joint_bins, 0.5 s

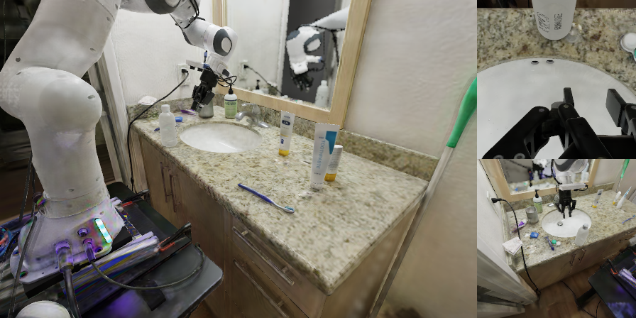R joints 10 35 11 -84 10 92 26, 532 253 119, -51 12 -85, 18 98 3, 41. Camera -77 -568 386, 65 61 -45, 68 -73 1

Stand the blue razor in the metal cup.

149 159 133 169 125 115 141 116
